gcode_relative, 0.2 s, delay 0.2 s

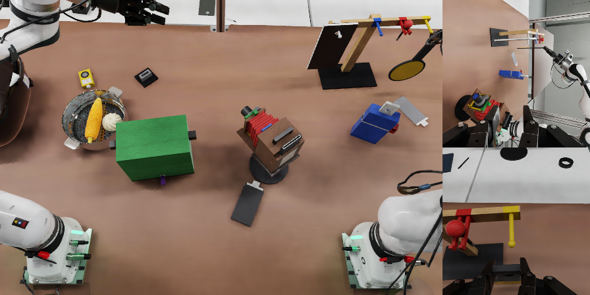R 641 -741 321, 62 8 -78, 8 -100 -3, 35. L 518 158 502, 0 -91 -42, 1 -42 91, 33. Camera -151 -7 1105, 42 0 -91, 2 -100 1

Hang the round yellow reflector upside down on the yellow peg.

T1 G91 G1 X0.3 Y-0.4 Z0.1 A0.0 B0.0 C0.0 S0.0
T2 G91 G1 X0.0 Y0.0 Z0.0 A0.0 B0.0 C0.0 S33.7
